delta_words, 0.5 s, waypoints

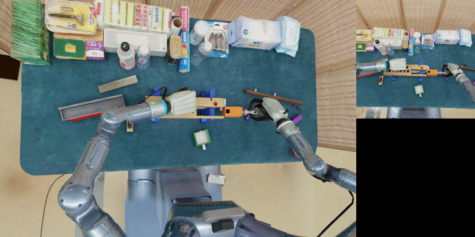R 470 806 62, -70 70 -11, -1 14 99, 15, tips -15 99 110, -35 113 138, -40 78 98, -55 78 85, -68 79 71. L 167 791 101, 8 97 22, 100 -9 0, 0, tips -8 101 104, 11 106 141, 17 79 86, 33 80 75, 51 81 70. Camera 948, 20 98 4, 98 -20 0

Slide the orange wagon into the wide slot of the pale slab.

R left 10 tipaway 0 close 15t500500500i500500500 L left 2 down 4 near 1 tipleft 1t500500500i500500500l500500500
